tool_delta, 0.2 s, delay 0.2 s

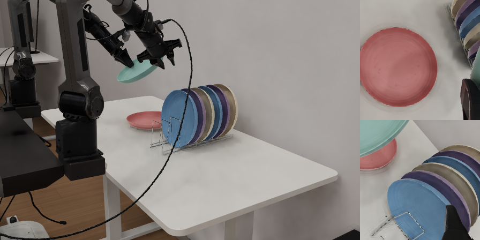R -40 198 1289, 34 65 68, 92 -36 -12, 29. L -196 244 1557, 68 72 -12, 25 -39 -89, 3. Camera 498, 0 29 96, 100 0 0

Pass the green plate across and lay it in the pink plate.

R412515545481500468501 L480405570505462469497
